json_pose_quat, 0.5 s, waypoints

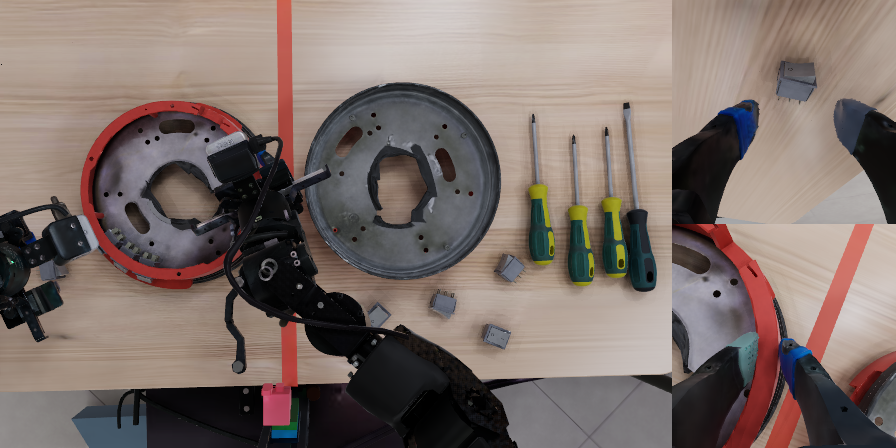R 377 36 70, 65 20 -73, 37 -92 8, 13. L 253 292 63, -2 5 -100, -91 -40 0, 48. Camera 296 -39 808, 0 -4 -100, -2 -100 4
{"right": {"position": [0.377, 0.036, 0.070], "rotation": [0.033, -0.910, -0.192, -0.365], "gripper": 0.013}, "left": {"position": [0.253, 0.292, 0.063], "rotation": [0.014, -0.838, 0.546, 0.021], "gripper": 0.048}}

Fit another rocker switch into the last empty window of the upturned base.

{"right": {"position": [0.367, 0.036, 0.060], "rotation": [0.035, -0.917, -0.198, -0.345], "gripper": 0.000}, "left": {"position": [0.250, 0.293, 0.044], "rotation": [0.011, -0.837, 0.547, 0.019]}}
